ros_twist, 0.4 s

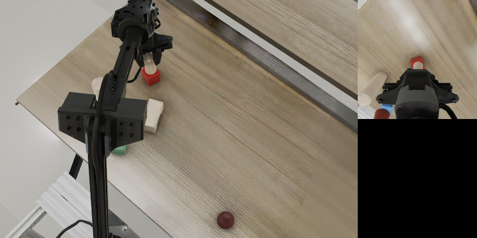R 340 215 80, 2 0 -100, 79 -61 2, 20. Camera 7 -146 833, 32 27 -91, 65 -76 0

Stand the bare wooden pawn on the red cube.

twist: {linear: {x: 0.003, y: 0.001, z: -0.004}, angular: {x: 0.00, y: 0.00, z: 0.00}}
gripper: {position: 0.013}
